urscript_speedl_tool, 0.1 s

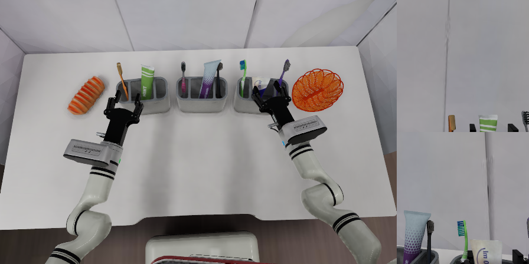R 200 730 360, -31 16 94, 95 7 30, 57. L -183 688 311, 19 8 98, 98 -3 -19, 48. Camera 877, 1 95 30, 100 -1 0

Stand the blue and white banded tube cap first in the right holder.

speedl(in_tool([0.090, -0.001, -0.180, 0.00, 0.00, 0.00]), a=5) # right
rq_move(12) # right
speedl(in_tool([0.000, 0.000, 0.000, 0.00, 0.00, 0.00]), a=5) # left
rq_move(51) # left
